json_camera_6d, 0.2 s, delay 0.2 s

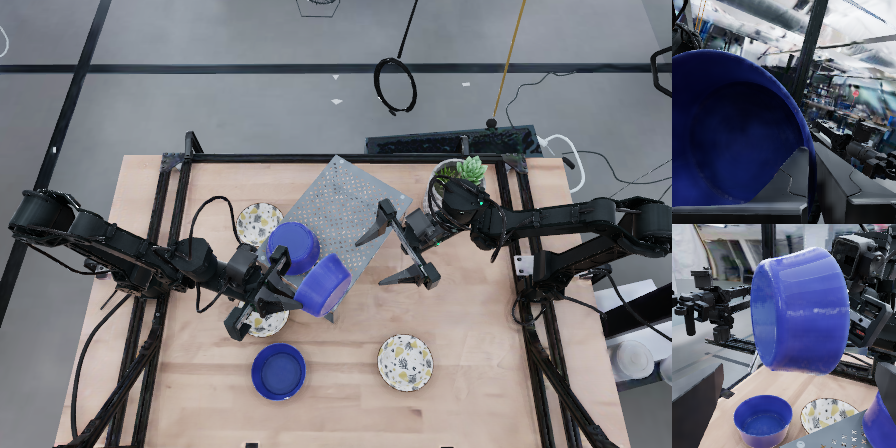R 66 69 795, -88 44 -18, -48 -79 39, 80. L -65 134 742, 90 22 -37, -41 66 -63, 3. Camera 1033, -1 -42 -91
{"right": {"position": [0.066, 0.069, 0.795], "rotation": [-0.030, -0.423, -0.905, -0.476, -0.791, 0.385], "gripper": 0.080}, "left": {"position": [-0.065, 0.134, 0.742], "rotation": [-0.102, -0.721, -0.686, -0.415, 0.657, -0.629], "gripper": 0.003}}

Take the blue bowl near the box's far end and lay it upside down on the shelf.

{"right": {"position": [0.036, 0.071, 0.788], "rotation": [-0.045, -0.438, -0.898, -0.475, -0.782, 0.404], "gripper": 0.081}, "left": {"position": [-0.065, 0.134, 0.742], "rotation": [-0.102, -0.721, -0.686, -0.415, 0.657, -0.629], "gripper": 0.000}}
